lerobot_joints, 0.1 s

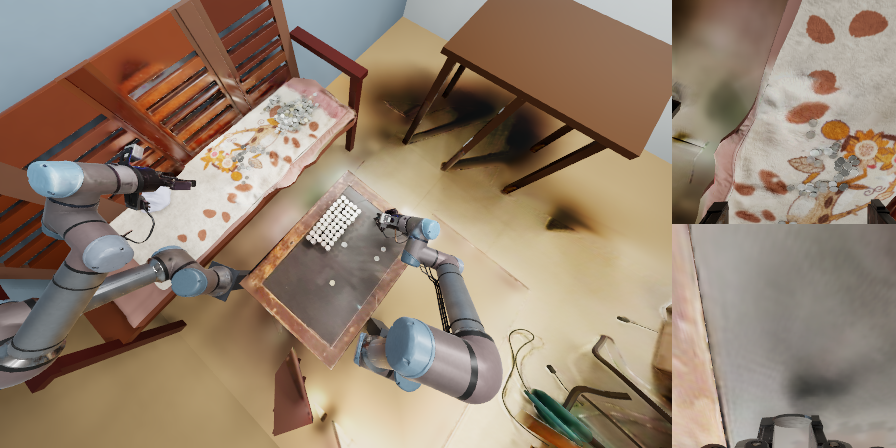R joints 89 -69 114 -148 -54 -67, 584 -198 34, 20 59 -78, -94 33 1, 24. L joints 72 -127 113 -102 -81 -16, 370 539 352, 48 1 -87, -1 100 1, 88. Camera 250 -94 989, 23 9 -97, 34 -94 0
{"right_j1.pos": 88.6, "right_j2.pos": -69.1, "right_j3.pos": 113.8, "right_j4.pos": -147.9, "right_j5.pos": -53.8, "right_j6.pos": -67.1, "right_grip.pos": 28, "left_j1.pos": 72.1, "left_j2.pos": -127.0, "left_j3.pos": 112.6, "left_j4.pos": -102.4, "left_j5.pos": -80.6, "left_j6.pos": -15.7, "left_grip.pos": 100}

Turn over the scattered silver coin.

{"right_j1.pos": 93.1, "right_j2.pos": -72.0, "right_j3.pos": 108.9, "right_j4.pos": -135.5, "right_j5.pos": -69.2, "right_j6.pos": -65.7, "right_grip.pos": 15, "left_j1.pos": 72.1, "left_j2.pos": -127.0, "left_j3.pos": 112.6, "left_j4.pos": -102.4, "left_j5.pos": -80.6, "left_j6.pos": -15.7, "left_grip.pos": 100}
